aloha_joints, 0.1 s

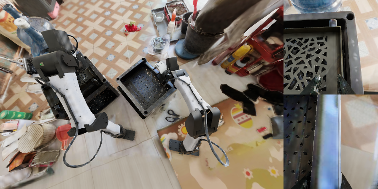R joints 22 117 100 -37 -17 -23, 469 20 154, 40 48 -78, 77 -63 0, 30. L joints 24 101 138 -87 -22 -18, 318 445 398, 38 59 -71, 79 -61 -9, 22. Camera 89 16 777, 31 15 -94, 19 -98 -10
[0.422, 1.763, 2.405, -1.519, -0.388, -0.312, 0.23, 0.390, 2.044, 1.737, -0.643, -0.303, -0.403, 0.32]

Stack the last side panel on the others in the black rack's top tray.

[0.421, 1.766, 2.404, -1.539, -0.376, -0.336, 0.23, 0.400, 2.054, 1.714, -0.653, -0.302, -0.401, 0.00]
